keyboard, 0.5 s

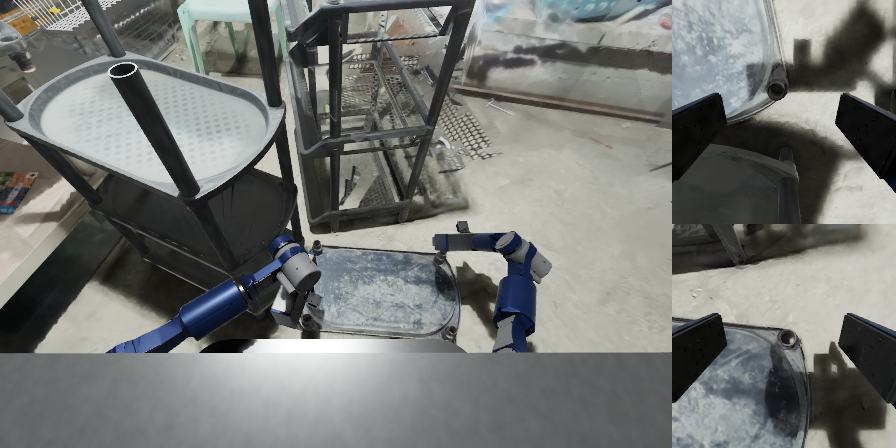R 344 808 497, -2 85 53, 100 0 3, 86. L -79 808 288, 5 100 -2, -30 -1 -96, 86. Base. Camera 952, 1 82 57, 100 -1 0

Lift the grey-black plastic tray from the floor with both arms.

R> f15 s1 L> f13
